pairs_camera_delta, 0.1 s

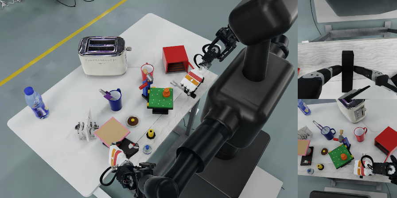R 228 -26 1357, 2 66 75, -66 57 -48, 17, tips -16 114 202, -18 154 208, -23 117 143, -43 121 142, -62 127 142. L -91 194 1067, 45 -32 83, -89 -15 42, 65, tips 0 104 184, 6 193 188, 14 135 130, 34 139 128, 53 146 128. Camera 1135, 0 -59 -81

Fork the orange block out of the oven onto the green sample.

R: position x=+0 y=+10 z=+17 rotation rx=+0.0 ry=+0.9 rz=+0.4 grip=-17 index index_x=+0 index_y=+0 index_z=+0 | L: position x=+0 y=+0 z=+0 grip=+5 thumb thumb_x=+0 thumb_y=+0 thumb_z=+0 index index_x=+0 index_y=+0 index_z=+0 little little_x=+0 little_y=+0 little_z=+0
